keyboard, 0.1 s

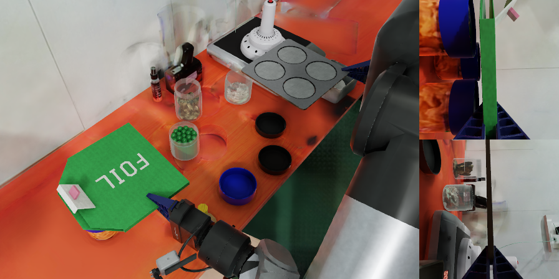R 390 633 781, -100 0 3, 0 -100 0, 6. L -129 655 375, -85 0 53, 0 -100 0, 12. Camera 772, 0 77 64, 100 0 0

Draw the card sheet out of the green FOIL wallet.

R> x6 L> f5 x12
